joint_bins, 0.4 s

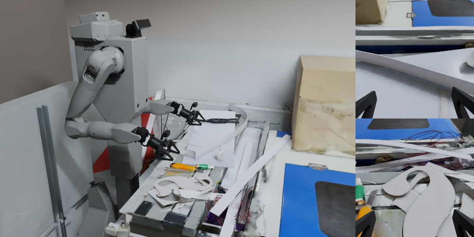R joints 32 -3 -4 125 -5 -27 -1, 437 -262 140, 92 -4 -40, -4 -100 0, 89. L joints -31 4 2 -125 5 26 -1, 445 235 151, 93 -1 -36, -1 -100 2, 89. Camera 953 -1662 890, -32 88 -34, 94 34 0

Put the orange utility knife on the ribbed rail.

126 134 139 131 133 105 117 228 128 128 127 129 127 127 128 252
